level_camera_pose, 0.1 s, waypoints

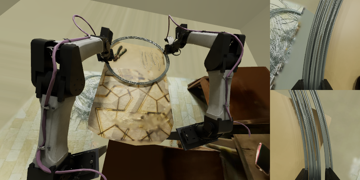R 308 478 628, -16 85 49, 95 0 31, 16. L -159 475 496, -17 84 51, 95 0 31, 16. Camera 504, 9 88 47, 99 -11 0
R577620407484585549595500531016 L460619374483584551595500531016

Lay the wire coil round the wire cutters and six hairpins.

R577626403482589543595505530000 L462624370487588546596499529000
